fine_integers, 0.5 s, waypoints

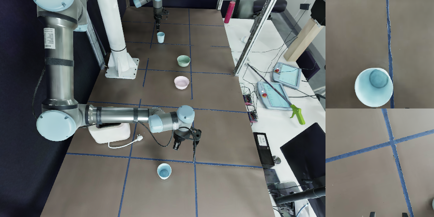R 481 -749 120, -4 -3 -100, -29 -96 5, 40. L 284 393 152, 0 11 -99, -2 -99 -11, 41. Camera 418 -1135 1015, -3 58 -82, 100 6 1
48094,-74893,12036,30676,-4533,-599,3965,28429,39258,15233,-30343,335,-20,4051

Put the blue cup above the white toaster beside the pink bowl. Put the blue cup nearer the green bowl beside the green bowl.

41442,-84323,13468,29914,-5604,-357,4038,28411,39266,15238,-30345,326,-10,3993
